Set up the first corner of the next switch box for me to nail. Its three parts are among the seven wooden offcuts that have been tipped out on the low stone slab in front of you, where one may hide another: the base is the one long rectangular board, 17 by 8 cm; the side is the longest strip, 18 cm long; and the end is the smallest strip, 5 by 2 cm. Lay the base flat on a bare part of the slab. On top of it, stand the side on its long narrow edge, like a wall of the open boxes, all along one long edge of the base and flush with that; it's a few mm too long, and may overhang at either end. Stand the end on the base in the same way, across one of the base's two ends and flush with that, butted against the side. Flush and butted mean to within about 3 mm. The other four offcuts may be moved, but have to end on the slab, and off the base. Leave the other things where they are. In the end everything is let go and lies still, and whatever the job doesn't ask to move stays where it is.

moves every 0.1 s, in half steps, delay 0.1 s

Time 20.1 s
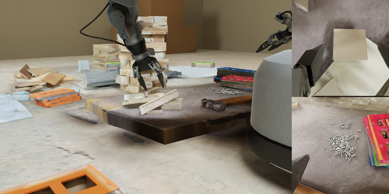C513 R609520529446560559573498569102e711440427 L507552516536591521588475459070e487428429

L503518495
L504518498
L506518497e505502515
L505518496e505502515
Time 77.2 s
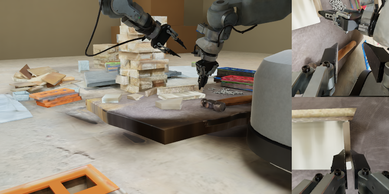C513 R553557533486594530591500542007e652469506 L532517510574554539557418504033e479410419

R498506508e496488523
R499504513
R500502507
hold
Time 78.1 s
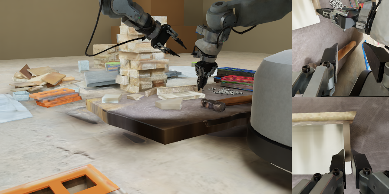C513 R553558534486594531591500542010e652467509 L532517511574554539557418504033e479410419

hold
hold
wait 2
R501482498
R502464497
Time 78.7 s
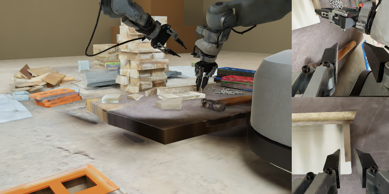C513 R553558534486594530591499542020e652467509 L532517511574554539557418504033e479410419

R500434493
R501414491
R496408491
R496410491e507484527
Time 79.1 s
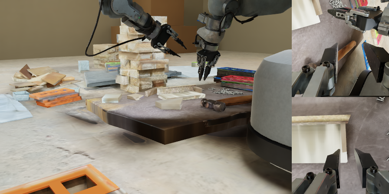C513 R554545532487594530591499542020e654466510 L532517511574554539557418504033e479410419

R496444495e503486523
R495478501
hold
hold
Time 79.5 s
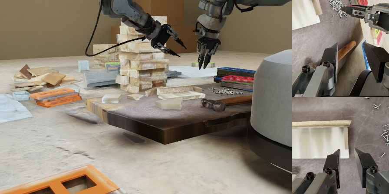C513 R553536532486594530591500542020e655464513 L532517511574554539557418504033e479410419

hold
hold
hold
hold
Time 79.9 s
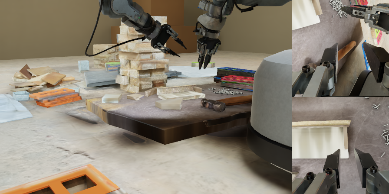C513 R554536532486594530591500542020e655464513 L532517511574554539557418504033e479410419

hold
hold
hold
hold
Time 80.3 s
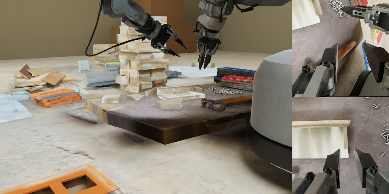C513 R554536532486594530591500542020e655464513 L532517511574554539557418504033e479410419

hold
hold
hold
hold
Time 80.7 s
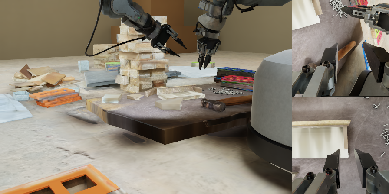C513 R554536532486594530591500542020e655465513 L532517511574554539557418504033e479410419

done
